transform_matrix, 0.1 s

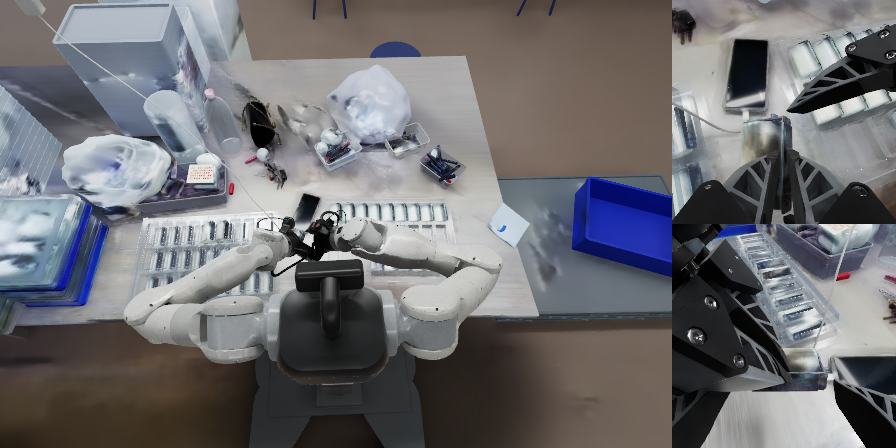R 330 86 147, 26 72 -65, 94 -35 -2, 78. L 330 107 154, 47 -26 -84, -36 -93 9, 6. Camera -164 -14 1232, 46 0 -89, -3 -100 -2
right matrix: 0.240 0.936 0.259 0.330 0.603 -0.353 0.716 0.086 0.761 -0.015 -0.648 0.147; gripper: 0.078
left matrix: 0.804 -0.361 0.472 0.330 -0.262 -0.928 -0.264 0.107 0.534 0.088 -0.841 0.154; gripper: 0.006

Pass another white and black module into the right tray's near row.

right matrix: 0.237 0.937 0.258 0.332 0.600 -0.350 0.719 0.092 0.764 -0.015 -0.645 0.143; gripper: 0.080
left matrix: 0.804 -0.360 0.473 0.330 -0.261 -0.929 -0.264 0.107 0.534 0.089 -0.841 0.153; gripper: 0.000
